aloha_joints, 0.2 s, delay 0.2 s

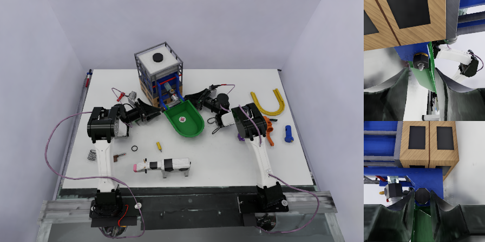R joints 17 152 85 67 -37 91, 530 -12 60, 59 81 1, 1 0 -100, 22. L joints -1 139 59 79 60 -79, 447 145 61, 50 -87 0, -15 -9 99, 39. Camera -169 60 981, 52 -3 -86, -3 -100 2
[-0.014, 2.418, 1.022, 1.377, 1.054, -1.383, 0.42, 0.295, 2.647, 1.479, 1.163, -0.643, 1.581, 0.24]

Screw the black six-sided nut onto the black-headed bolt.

[-0.028, 2.427, 1.040, 1.367, 1.040, -1.398, 0.43, 0.295, 2.647, 1.479, 1.163, -0.643, 1.581, 0.00]
